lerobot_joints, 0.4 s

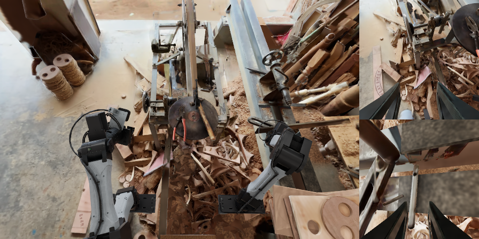R joints -32 115 50 8 20 56, 322 -523 -80, 25 -56 -79, -96 -2 -29, 29. L joints 14 57 69 -62 20 21, 259 258 228, 67 -19 -72, -26 -97 1, 50. Camera -89 41 923, 49 0 -87, 1 -100 1
{"right_j1.pos": -31.8, "right_j2.pos": 115.1, "right_j3.pos": 50.0, "right_j4.pos": 7.9, "right_j5.pos": 19.9, "right_j6.pos": 56.3, "right_grip.pos": 29, "left_j1.pos": 13.7, "left_j2.pos": 56.8, "left_j3.pos": 69.1, "left_j4.pos": -61.9, "left_j5.pos": 19.8, "left_j6.pos": 21.0, "left_grip.pos": 51}

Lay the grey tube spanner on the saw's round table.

{"right_j1.pos": -25.3, "right_j2.pos": 118.0, "right_j3.pos": 42.3, "right_j4.pos": 22.3, "right_j5.pos": 20.2, "right_j6.pos": 62.7, "right_grip.pos": 28, "left_j1.pos": 13.7, "left_j2.pos": 56.8, "left_j3.pos": 69.1, "left_j4.pos": -61.9, "left_j5.pos": 19.8, "left_j6.pos": 21.0, "left_grip.pos": 51}
